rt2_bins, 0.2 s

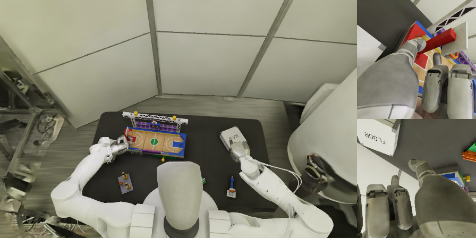R 453 -284 201, 47 -3 -88, -88 -1 -47, 34, tips -51 -69 198, -47 -110 198, -28 -73 99, -8 -77 94, 10 -84 84. L 524 364 121, 98 -8 -19, -8 -100 -1, 24, tips -49 76 193, -47 108 191, -28 77 99, -7 79 94, 11 85 83. Camera -85 15 1320, 54 2 -84, 7 -100 2

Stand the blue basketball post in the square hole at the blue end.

0 105 123 100 116 148 173 158 128 128 128 128 128 128 128 128 128 128 128 128 128 128 128 101 107 132 154 118 101 183 128 128 128 128 128 128 128 128 128 128 128 128 128 128 128
